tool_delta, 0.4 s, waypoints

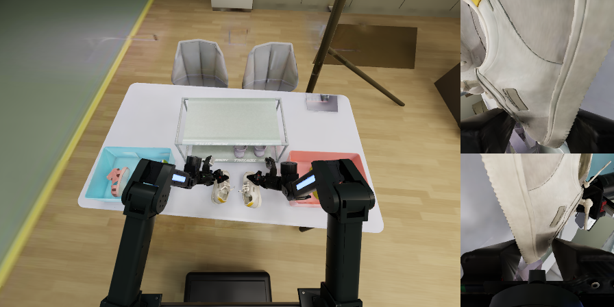R 93 777 268, -76 55 36, -60 -80 -5, 35. L -29 820 283, 76 62 19, -64 76 8, 41. Camera 859, 0 89 45, 100 0 0

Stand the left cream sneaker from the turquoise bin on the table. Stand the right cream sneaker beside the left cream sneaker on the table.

R500500500500500500465 L500494501500500501543
